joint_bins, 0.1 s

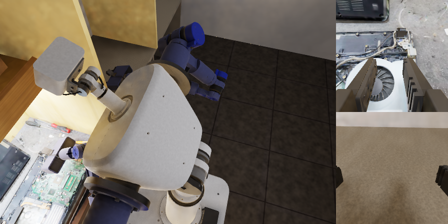R joints -88 73 110 -132 29 29 -5, 444 -441 65, 93 -2 -37, -1 -100 2, 82. L joints 38 112 -38 -87 42 80 -51, 471 63 70, 74 1 -67, 2 -100 0, 22. Camera -162 294 1058, 17 -53 -83, -95 -30 0

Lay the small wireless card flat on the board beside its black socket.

128 128 128 128 128 128 128 255 133 125 121 115 127 128 140 69
